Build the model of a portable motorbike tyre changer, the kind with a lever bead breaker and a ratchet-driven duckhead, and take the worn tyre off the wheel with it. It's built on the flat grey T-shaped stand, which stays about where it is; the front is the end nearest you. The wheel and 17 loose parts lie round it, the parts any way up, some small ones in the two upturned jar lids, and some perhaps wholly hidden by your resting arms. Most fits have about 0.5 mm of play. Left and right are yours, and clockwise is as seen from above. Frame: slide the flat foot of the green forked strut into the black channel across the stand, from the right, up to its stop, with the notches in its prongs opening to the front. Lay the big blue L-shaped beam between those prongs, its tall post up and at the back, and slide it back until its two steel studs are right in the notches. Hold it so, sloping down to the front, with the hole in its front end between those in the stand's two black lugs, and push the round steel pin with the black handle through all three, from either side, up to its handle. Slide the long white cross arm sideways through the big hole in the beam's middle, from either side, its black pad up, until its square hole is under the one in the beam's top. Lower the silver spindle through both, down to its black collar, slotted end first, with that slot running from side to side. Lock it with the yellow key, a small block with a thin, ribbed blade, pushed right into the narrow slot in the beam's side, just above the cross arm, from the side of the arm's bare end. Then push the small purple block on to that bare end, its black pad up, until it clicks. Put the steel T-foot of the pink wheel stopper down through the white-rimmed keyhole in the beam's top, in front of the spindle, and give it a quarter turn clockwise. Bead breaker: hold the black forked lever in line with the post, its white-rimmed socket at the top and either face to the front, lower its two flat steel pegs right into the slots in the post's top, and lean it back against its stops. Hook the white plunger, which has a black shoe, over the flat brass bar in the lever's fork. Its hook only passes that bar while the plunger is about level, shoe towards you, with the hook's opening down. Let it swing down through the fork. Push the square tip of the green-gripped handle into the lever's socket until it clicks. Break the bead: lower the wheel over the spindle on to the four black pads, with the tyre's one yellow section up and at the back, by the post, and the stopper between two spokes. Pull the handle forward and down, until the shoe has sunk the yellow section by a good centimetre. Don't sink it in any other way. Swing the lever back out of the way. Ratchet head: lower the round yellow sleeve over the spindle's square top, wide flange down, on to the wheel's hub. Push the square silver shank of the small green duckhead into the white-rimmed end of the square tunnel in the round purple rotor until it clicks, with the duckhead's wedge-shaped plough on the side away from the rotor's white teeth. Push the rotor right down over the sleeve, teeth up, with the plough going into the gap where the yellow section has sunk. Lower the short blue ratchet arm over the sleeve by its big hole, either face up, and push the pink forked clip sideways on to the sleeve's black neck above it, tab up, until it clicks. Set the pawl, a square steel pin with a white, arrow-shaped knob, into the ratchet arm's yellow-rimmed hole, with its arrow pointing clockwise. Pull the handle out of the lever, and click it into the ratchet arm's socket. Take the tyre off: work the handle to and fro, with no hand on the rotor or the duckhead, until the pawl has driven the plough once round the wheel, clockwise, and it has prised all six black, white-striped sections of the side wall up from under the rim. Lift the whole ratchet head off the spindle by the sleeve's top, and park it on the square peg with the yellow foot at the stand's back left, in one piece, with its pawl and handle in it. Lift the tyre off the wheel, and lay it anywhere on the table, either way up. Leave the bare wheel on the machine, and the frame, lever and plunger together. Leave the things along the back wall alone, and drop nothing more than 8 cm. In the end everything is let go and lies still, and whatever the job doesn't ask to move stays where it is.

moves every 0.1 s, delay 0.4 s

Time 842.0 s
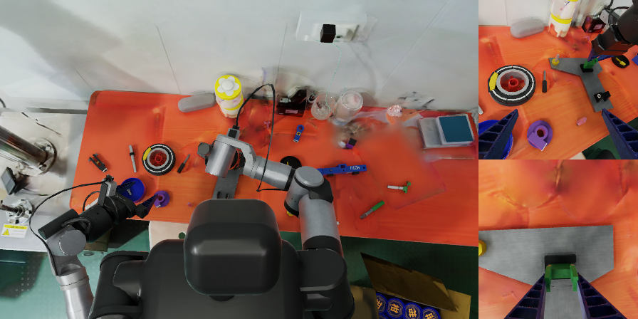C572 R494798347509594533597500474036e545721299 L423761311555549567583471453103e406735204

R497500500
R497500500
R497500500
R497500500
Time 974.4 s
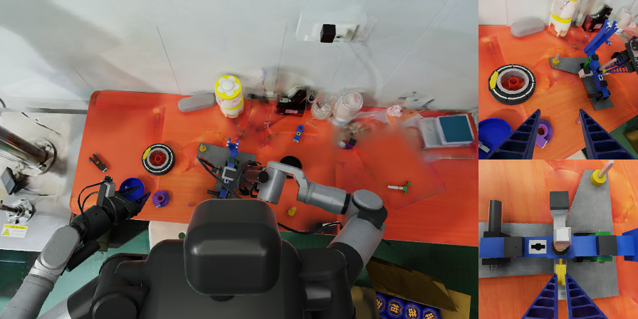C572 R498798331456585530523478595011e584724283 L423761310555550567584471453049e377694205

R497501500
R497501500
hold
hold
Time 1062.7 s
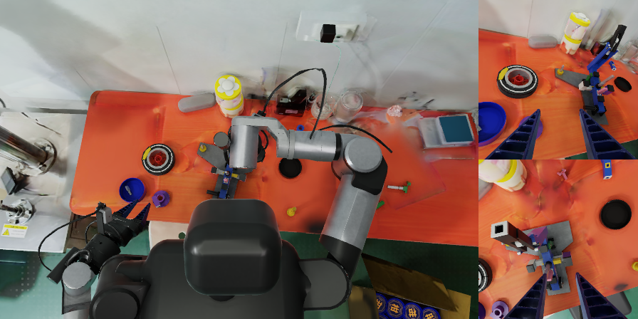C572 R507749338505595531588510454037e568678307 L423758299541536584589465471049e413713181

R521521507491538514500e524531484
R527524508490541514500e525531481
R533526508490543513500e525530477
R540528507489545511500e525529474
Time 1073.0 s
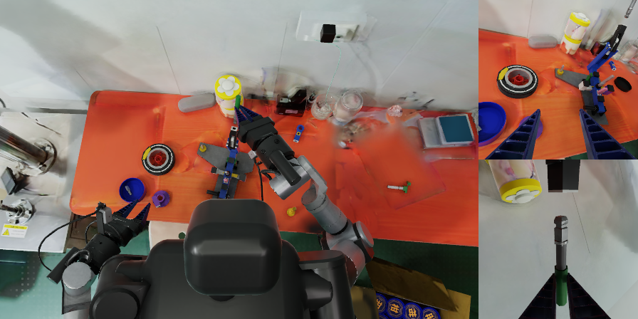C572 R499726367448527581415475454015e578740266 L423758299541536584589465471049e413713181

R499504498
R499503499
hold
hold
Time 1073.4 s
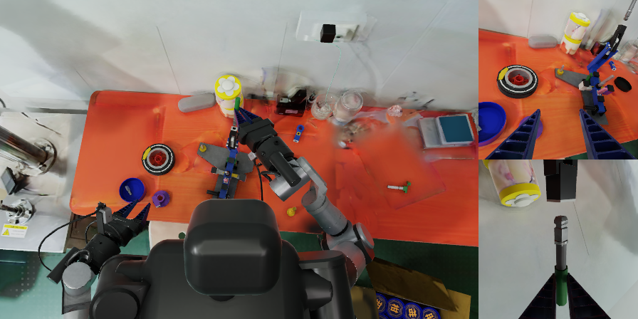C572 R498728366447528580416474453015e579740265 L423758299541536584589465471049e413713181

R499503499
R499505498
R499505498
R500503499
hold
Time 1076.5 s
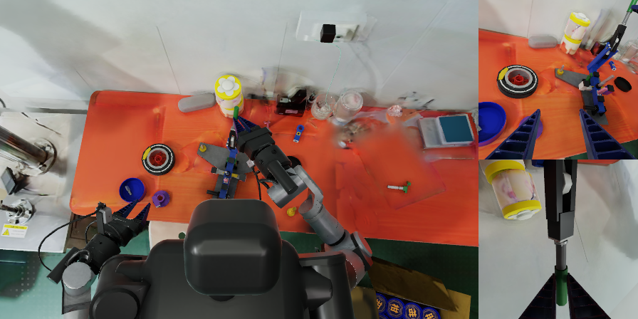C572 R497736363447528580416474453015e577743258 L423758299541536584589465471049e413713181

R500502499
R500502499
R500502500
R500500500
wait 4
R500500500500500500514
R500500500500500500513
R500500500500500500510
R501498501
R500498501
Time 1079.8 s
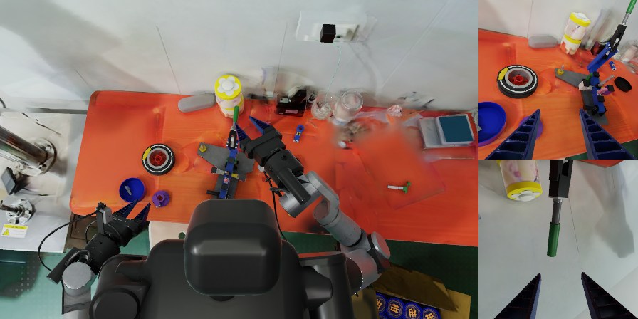C572 R503723354446528580416485449050e587737258 L423758299541536584589465471049e413713181

R509497503505502498500e500502493
R518494507509504496500e501503486
R527493509513506492500e501504480
R537491509516508488500e501504474
R544491507518509484500e502504468
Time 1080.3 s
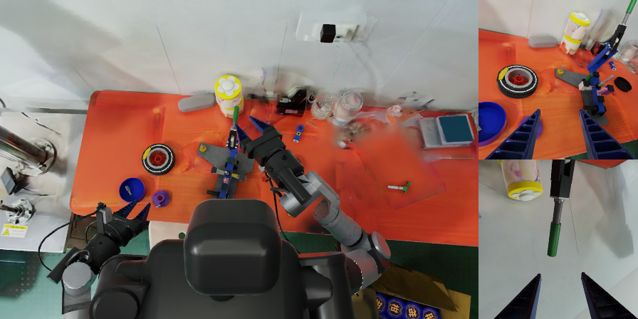C572 R504723355447527580415487448050e588737257 L423758299541536584589465471049e413713181

R550490503521510480500e501502463
R554491498522511475500e501500459
R555496492521512469500e500498456
R553497485521512463500e498495453
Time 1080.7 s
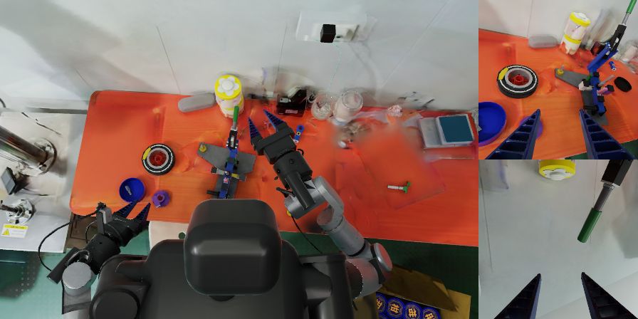C572 R516719358458516589411511456050e588738249 L423758299541536584589465471049e413713181

R547501478519511459500e497491452
R541506473517510455500e496487451
R533512468515508451500e494483451
R525521465511505448500e493479452
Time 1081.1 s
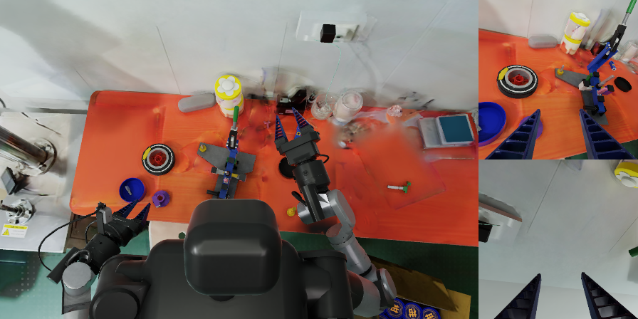C572 R537714357475497597421559481050e589737232 L423758299541536584589465471049e413713181

R517529462508502447500e492476454
R512536460505499447500e490473457
R509543458501496450500e490471461
R508548456498493452500e490470465
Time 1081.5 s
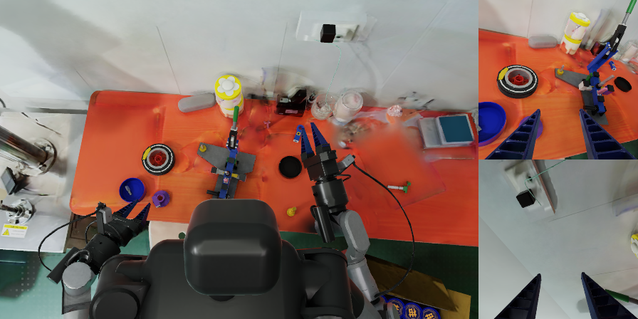C572 R551716345480485597478597510050e587732213 L423758299541536584589465471049e413713181

R508550455496491455500e489470469
R509550454494489460500e489471474
R509547454493489466500e490473478
R510540458493490472500e490476482
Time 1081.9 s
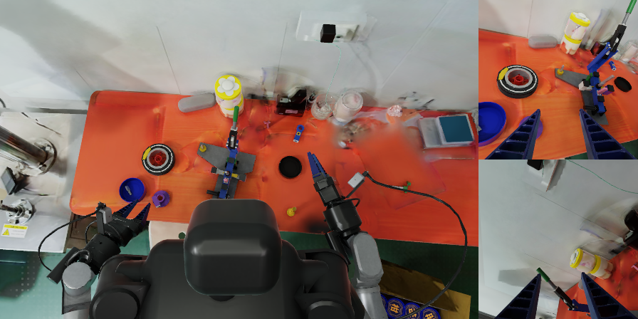C572 R555731328467498595551584520050e584721196 L423758299541536584589465471049e413713181

R509533463493491478500e492481487
R508524472494493484500e494486491
R505514483496496491500e497492495
R503505493499499497500e498496498
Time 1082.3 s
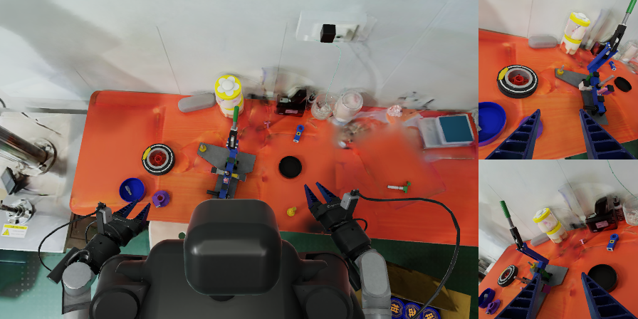C572 R557748312459522589583549526050e580711187 L423758299541536584589465471049e413713181

R501501498
hold
hold
hold
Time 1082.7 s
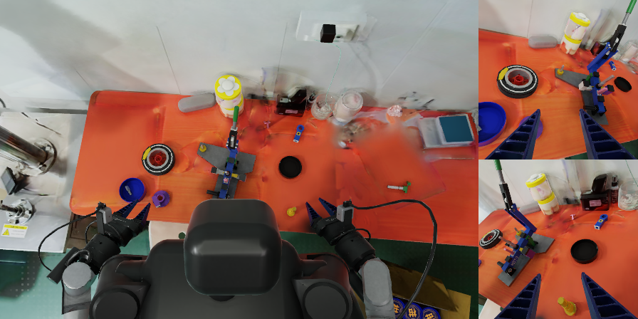C572 R560759300457539582590530533050e578705183 L423758299541536584589465471049e413713181

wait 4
L499505507496494498490
L497510514491488495490
L500510516490488494494
L501510515490489495500
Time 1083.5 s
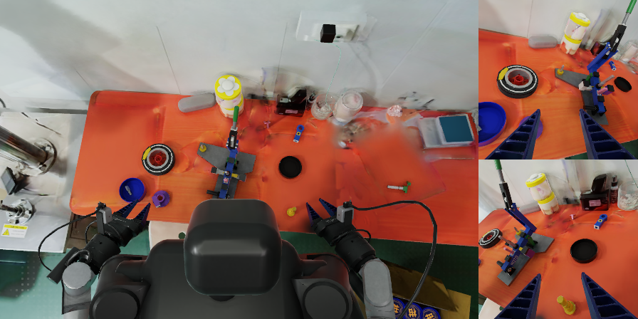C572 R560759300458539582590529533050e578705183 L423758299541536584589465471049e412712181

L502509516490488494500
L500509518490487494500e519542513
L499509520490486494500e525550519
L498507520491487494500
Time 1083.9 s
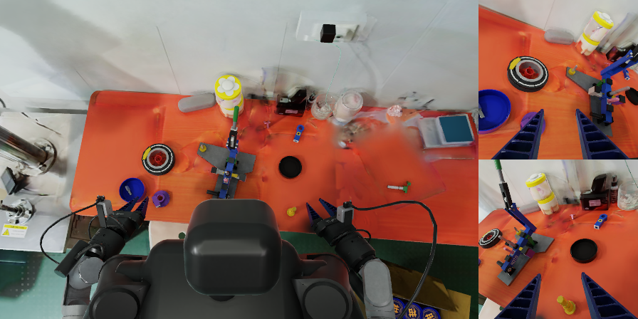C572 R560759300458539582590529533050e578705183 L421763304530545584590457491041e407711183

L499508519491487494500
L499509519491487495500
L501508519491488495500
L501508519490488494500
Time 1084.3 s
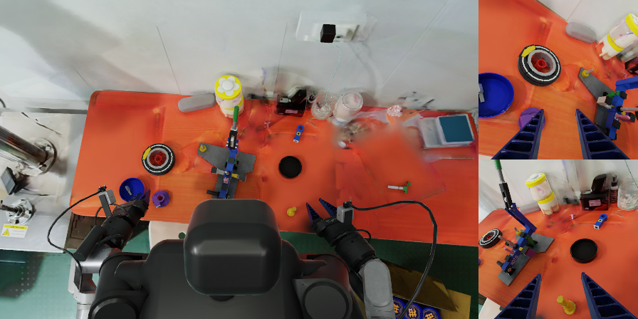C572 R560759300458539582590529533050e578705183 L420768310518556581585450516041e411724190

L501509519490487494500e492521543
L501510519490487495500e490517544
L501511518489488496500
L501510519489488495500
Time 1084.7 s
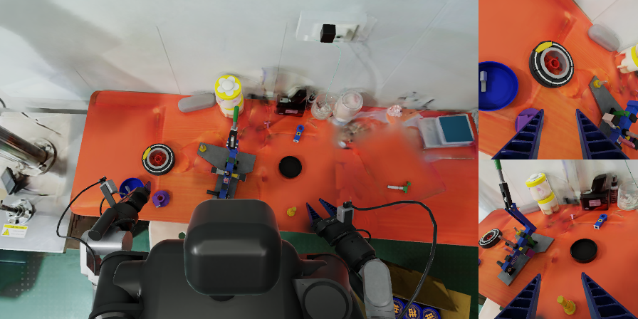C572 R560759300458539582590529533050e578705183 L419773317507567574575448540041e414739203

L501510519490488495500
L501511518489487495500e493503546
L501511518489487495500e490499546
L499511518489488496500
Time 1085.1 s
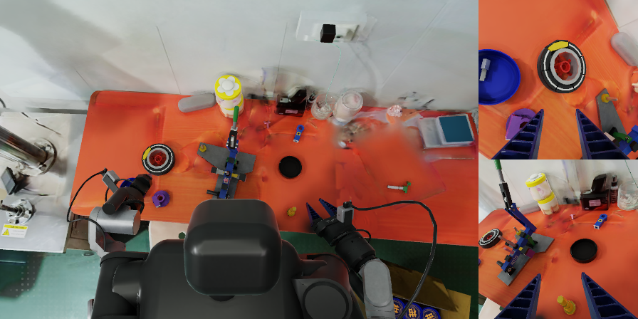C572 R560759300458539582590529533050e578705183 L418778324499578562560451563041e412746222

L500512518488487496500
L501511518488487495500
L503511518488488495500e495489541
L501511517488487496500e493485539
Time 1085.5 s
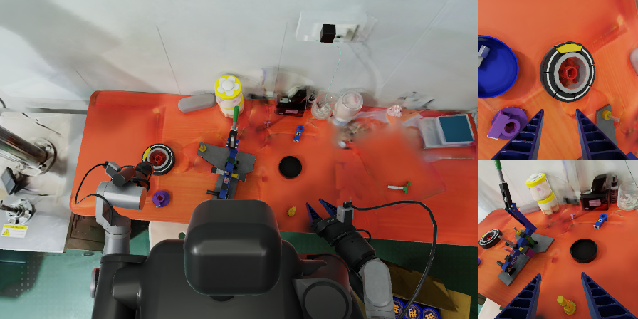C572 R560759300458539582590529533050e578705183 L418782331495587548543458580041e411748241

L499511517488487497500
L501512517488487495500
L501511516489488495500
L501509513491490497500e498482529
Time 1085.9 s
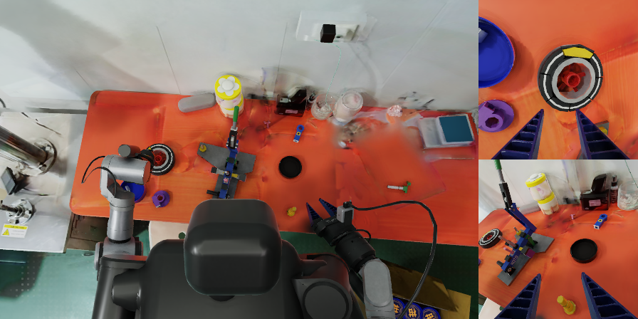C572 R560759300458539582590529533050e578705183 L419787338494595531523471593041e412746258

L501507510492492498500e495483523
L497504505495496499500
L499503505497497499500
L499503505497496499500
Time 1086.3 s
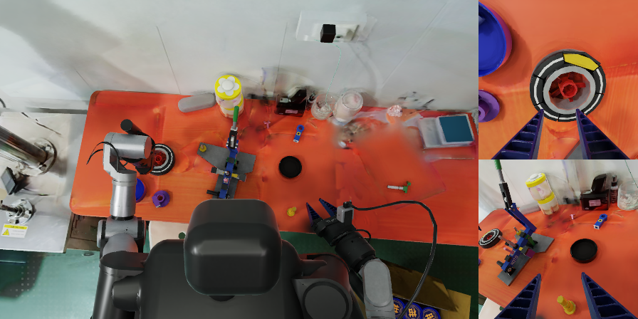C572 R560759300458539582590529533050e578705183 L419792344496599515504485599041e414740272

L500502506496495499500e496488512
L500503505496496499500e494487512
L497503505497497499500
L499503505497496499500
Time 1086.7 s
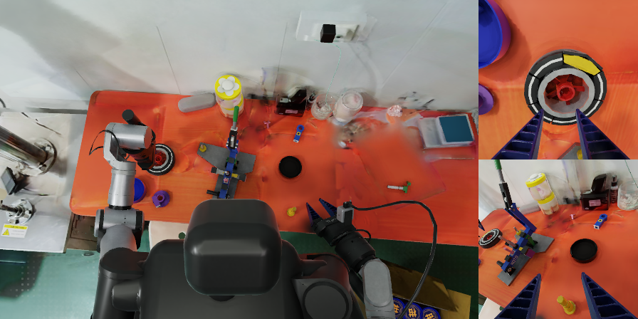C572 R560759300458539582590529533050e578705183 L419794347497600508497492600041e413736279

L499502504497496499500
L500501503
Le496496502
Le496498500
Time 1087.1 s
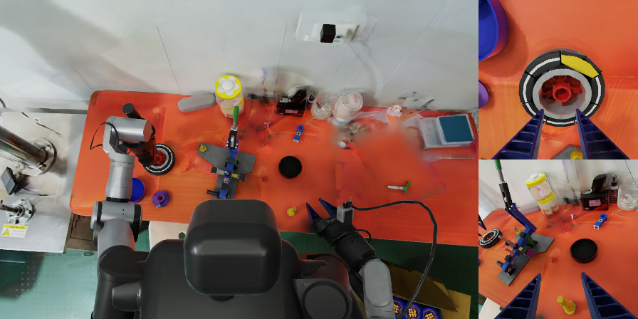C572 R560759300458539582590529533050e578705183 L419795349499600503491497600041e413732283

L498500500
hold
hold
hold
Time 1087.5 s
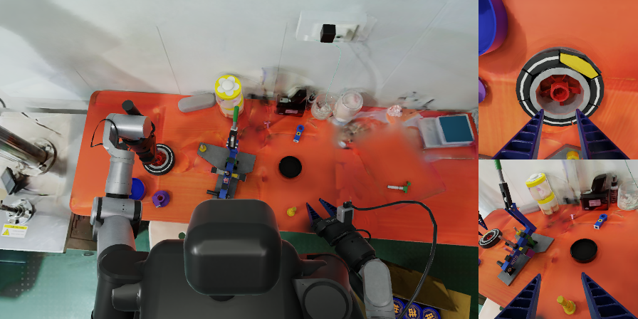C572 R560759300458539582590529533050e578705183 L420796350500600501489500599041e413730285

hold
L500509500
L500517500
L500519498
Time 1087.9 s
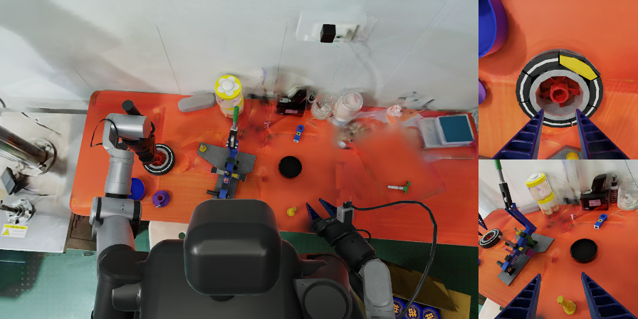C572 R560759300458539582590529533050e578705183 L419796350500600501489499599041e413729285

L500516498
L500511498
L500509499e496497500
L499509499e495497501
L496507499
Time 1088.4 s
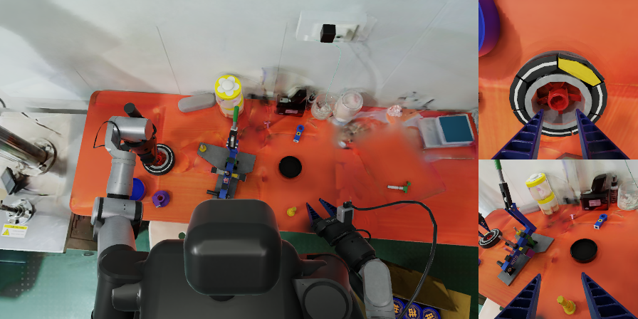C572 R560759300458539582590529533050e578705183 L419801350500600501489499599041e413730285

L499506500
L499506500
L500506500
L500505500
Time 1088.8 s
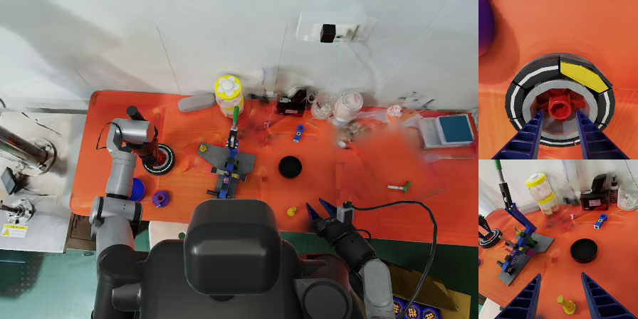C572 R560759300458539582590529533050e578705183 L419805350500600501489499599041e413730285

L500503500
hold
hold
hold
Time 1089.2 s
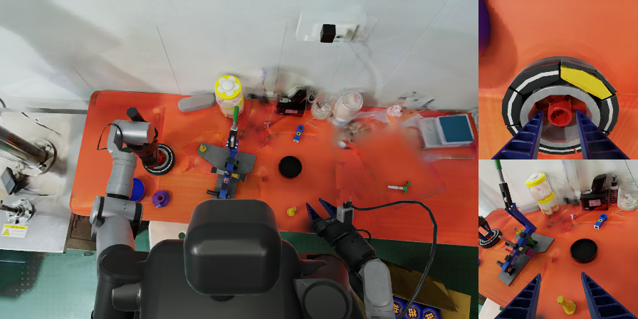C572 R560759300458539582590529533050e578705183 L419807350500600501488499599040e413730285

L500501500500501500460
L500501500500501500460
L500500500500500500473
L500500500500500500473
L500500500500500500473
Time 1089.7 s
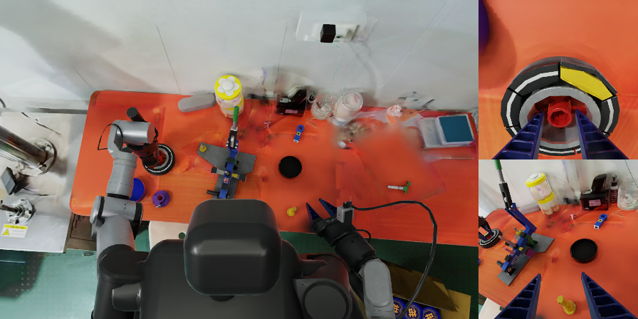C572 R560759300458539582590529533050e578705183 L419807350500600501489499599033e413730285

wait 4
L501489499
L501477499
L510469499502507501490
L520467495503513501490
L530468492503517501490
L531469491503518501490e489494500
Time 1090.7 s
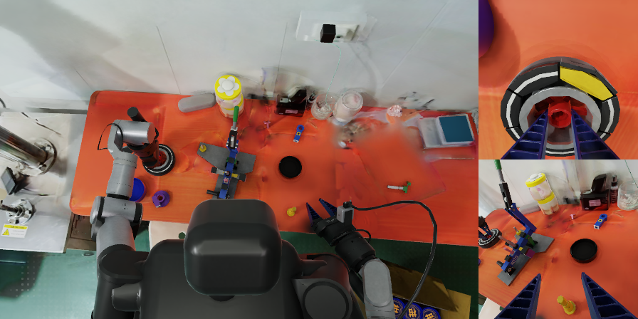C572 R560759300458539582590529533050e578705183 L420805349500600500489500599028e413730285

L534470490504519501490e487490502
L530469491504520502490
L533471491504520501490
L533472491504519501490
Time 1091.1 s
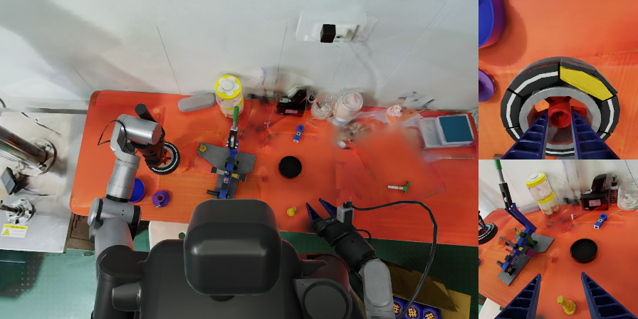C572 R560759300458539582590529533050e578705183 L429792346499600502507498600028e411730283

L533476490503519501490e494481513
L529478493504518502490
L519485496503512502490
L522487494503513501490e499486510
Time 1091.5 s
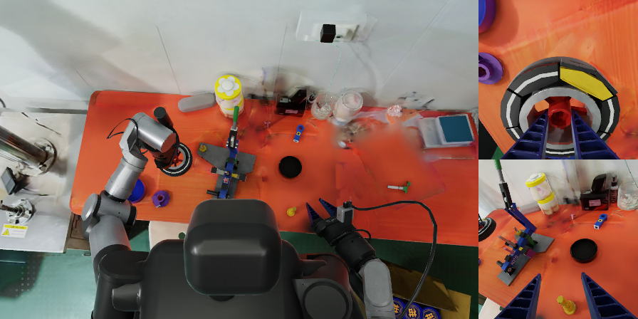C572 R560759300458539582590529533050e578705183 L442781341499600507535494594028e409727285

L527485491503516501490e500483512
L519488495502511501490
L520490495502512501490
L528490491503517501490e506485512
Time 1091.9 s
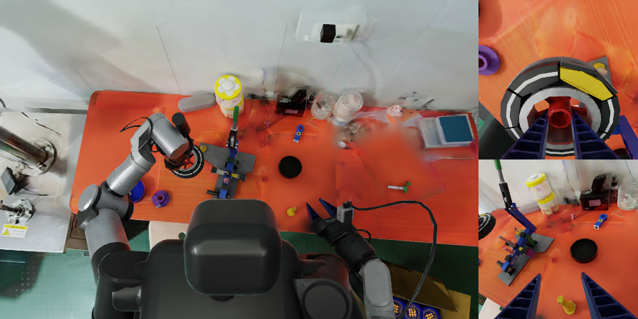C572 R560759300458539582590529533050e578705183 L453774338499599510555492583028e408722289

L522492493503512500490e500482511
L518493495503511501490
L526493492503516501490
L536492489503520501490
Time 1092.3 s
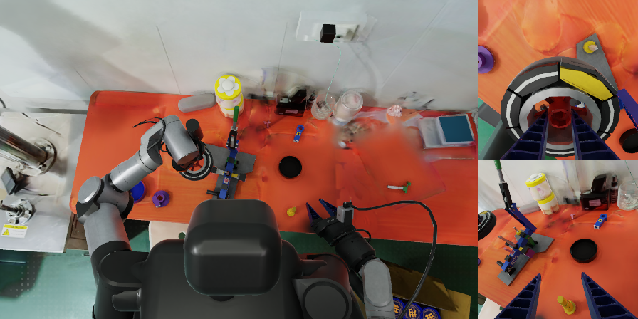C572 R560759300458539582590529533050e578705183 L463770335500599513570491571028e410718293

L532494490503518501490e514480514
L520495494502511500490e505476512
L513496497502509501490
L516496496502510501490
